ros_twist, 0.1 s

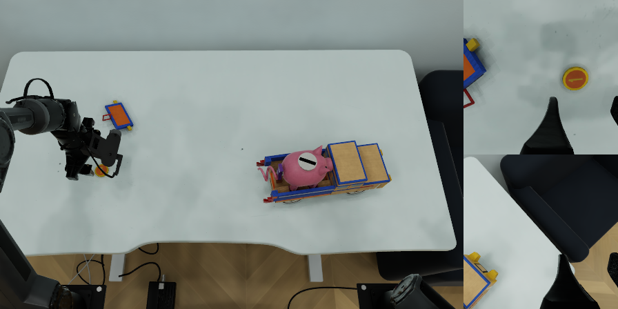R 191 -486 274, 43 -40 -81, -64 -76 3, 43. L 329 333 62, 1 2 -100, -99 10 0, 57. Camera -3 6 854, 40 -1 -92, 0 -100 1

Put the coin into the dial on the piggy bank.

right_twist: {linear: {x: 0.000, y: 0.000, z: 0.000}, angular: {x: 0.00, y: 0.00, z: 0.00}}
right_gripper: {position: 0.043}
left_twist: {linear: {x: -0.001, y: 0.004, z: -0.001}, angular: {x: 0.00, y: 0.00, z: 0.00}}
left_gripper: {position: 0.056}
